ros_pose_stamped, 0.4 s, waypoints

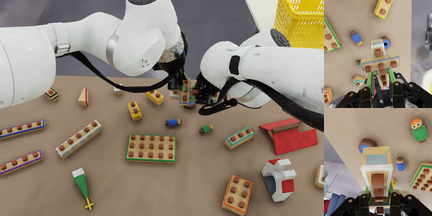R 599 -109 117, 24 49 -84, -97 6 -24, 32. L 579 -67 193, 22 -27 -94, 97 -8 25, 31. Camera 12 -32 778, 62 3 -78, 4 -100 0
right_pose: {position: {x: 0.5994, y: -0.1091, z: 0.1169}, orientation: {x: -0.678, y: 0.677, z: 0.093, w: 0.270}}
right_gripper: {position: 0.0323}
left_pose: {position: {x: 0.5792, y: -0.0669, z: 0.1927}, orientation: {x: 0.733, y: 0.657, z: -0.007, w: 0.176}}
left_gripper: {position: 0.0312}

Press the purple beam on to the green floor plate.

right_pose: {position: {x: 0.5992, y: -0.1051, z: 0.1169}, orientation: {x: -0.677, y: 0.678, z: 0.092, w: 0.272}}
right_gripper: {position: 0.0000}
left_pose: {position: {x: 0.5793, y: -0.0689, z: 0.1907}, orientation: {x: 0.736, y: 0.654, z: -0.003, w: 0.174}}
left_gripper: {position: 0.0311}
